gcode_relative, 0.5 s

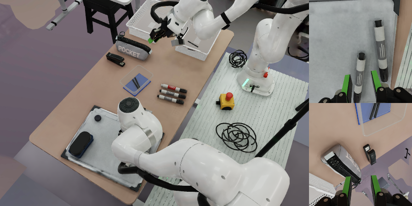R 526 -137 204, 53 25 -81, 28 85 45, 36. L 335 366 91, -1 0 -100, -98 -20 1, 38. Camera 50 710 1151, 26 -46 -85, -87 -49 0

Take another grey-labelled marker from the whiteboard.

T2 G91 G1 X1.2 Y44.3 Z-7.5 A-0.2 B-0.1 C-12.8 S37.6
